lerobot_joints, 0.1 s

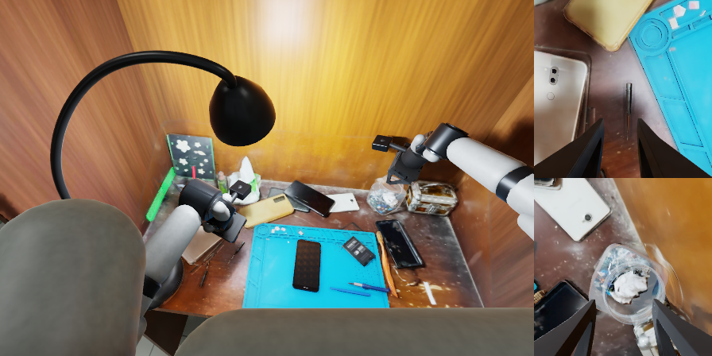R joints -33 37 -30 -73 -12 35 -54, 611 -318 148, 28 12 -95, 81 -55 17, 44. L joints 4 32 -19 -124 12 79 -12, 454 148 100, 30 -18 -94, -51 -86 0, 26. Torso joints 707. Base. Camera 64 60 705, 70 0 -72, 0 -100 0
{"right_j1.pos": -32.7, "right_j2.pos": 37.4, "right_j3.pos": -29.7, "right_j4.pos": -73.1, "right_j5.pos": -12.0, "right_j6.pos": 35.0, "right_j7.pos": -53.5, "right_grip.pos": 49, "left_j1.pos": 4.2, "left_j2.pos": 32.3, "left_j3.pos": -18.6, "left_j4.pos": -124.2, "left_j5.pos": 11.9, "left_j6.pos": 78.8, "left_j7.pos": -12.0, "left_grip.pos": 29, "t1.pos": 707.4, "forward.pos": 0.0, "left.pos": 0.0, "turn_left.pos": 0.0}

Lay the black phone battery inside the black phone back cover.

{"right_j1.pos": -29.0, "right_j2.pos": 46.8, "right_j3.pos": -33.3, "right_j4.pos": -90.9, "right_j5.pos": -3.6, "right_j6.pos": 45.7, "right_j7.pos": -47.6, "right_grip.pos": 51, "left_j1.pos": 4.2, "left_j2.pos": 32.3, "left_j3.pos": -18.6, "left_j4.pos": -124.2, "left_j5.pos": 11.9, "left_j6.pos": 78.8, "left_j7.pos": -12.0, "left_grip.pos": 29, "t1.pos": 707.4, "forward.pos": 0.0, "left.pos": 0.0, "turn_left.pos": 0.0}
